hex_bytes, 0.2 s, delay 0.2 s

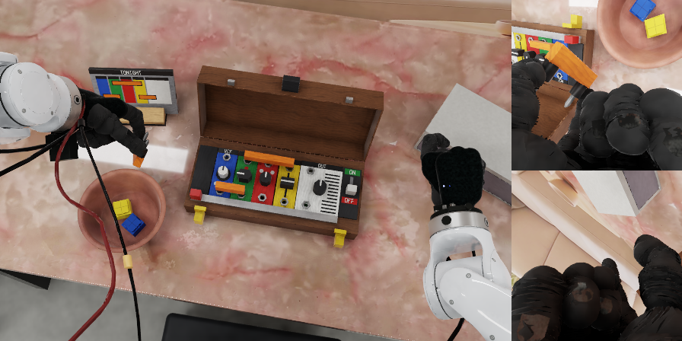R 317 771 339, 5 84 54, -9 54 -84, 32, tips 9 -123 200, 6 -169 199, 8 -122 129, 21 -120 123, 31 -118 111. L -203 756 348, 72 59 -37, -23 71 67, 50, tips -18 111 192, -17 178 196, -1 122 126, 9 123 120, 18 125 101. Camera 957, 0 93 38, 100 0 0

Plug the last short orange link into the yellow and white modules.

809801803806806803A388008008008008008008008008008008008008008008006F378EA63A2F5E97B88E5800800800800800800800800800800800800800800800
